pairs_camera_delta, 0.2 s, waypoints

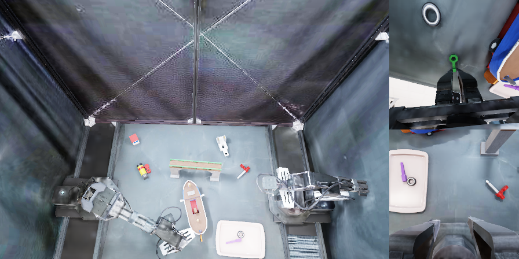R 317 260 1020, -35 41 84, 3 -90 44, 38. L -70 521 1112, -1 45 89, 88 -42 23, 7. Camera 1251, 1 -44 -90

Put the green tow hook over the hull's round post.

R: grip=-1 | L: grip=-7
